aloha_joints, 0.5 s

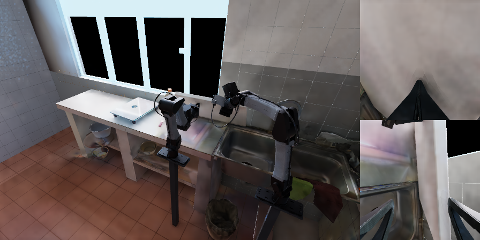R joints 62 103 104 -41 21 -51, 287 102 297, 65 45 -61, 67 2 74, 85. L joints 1 80 11 81 -2 -90, 357 319 230, 98 4 21, -21 0 98, 0. Camera -717 -184 817, 73 45 -52, 52 -85 -1
[0.009, 1.397, 0.200, 1.405, -0.029, -1.570, 0.00, 1.086, 1.800, 1.811, -0.721, 0.371, -0.892, 0.86]

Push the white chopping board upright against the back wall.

[0.014, 1.501, 0.338, 1.486, -0.015, -1.568, 0.00, 1.136, 1.403, 1.274, -0.329, 0.473, -0.848, 0.86]
